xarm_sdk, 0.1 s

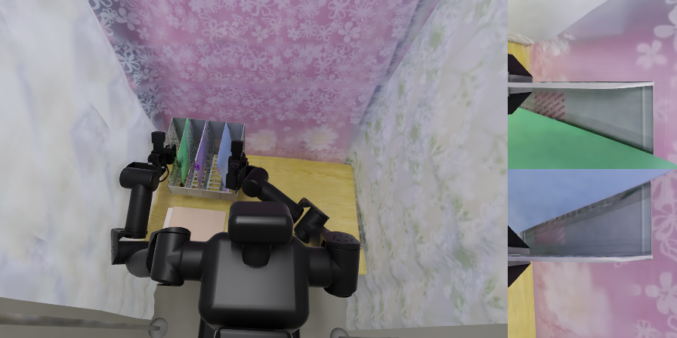R 538 81 214, 84 -7 -54, -9 -100 -1, 3. L 564 398 215, 84 -7 -53, -8 -100 -1, 3. Camera -161 13 1268, 51 0 -86, 4 -100 2
right.set_servo_cartesian([537.6, 80.9, 214.2, -179.4, -57.4, -5.4])
right.set_gripper_position(28)
left.set_servo_cartesian([563.6, 397.9, 214.5, -179.3, -57.9, -5.3])
left.set_gripper_position(27)

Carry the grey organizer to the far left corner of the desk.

right.set_servo_cartesian([549.0, 98.3, 216.7, -180.6, -58.1, -2.8])
right.set_gripper_position(0)
left.set_servo_cartesian([564.5, 417.7, 215.6, -179.3, -58.1, -4.1])
left.set_gripper_position(0)
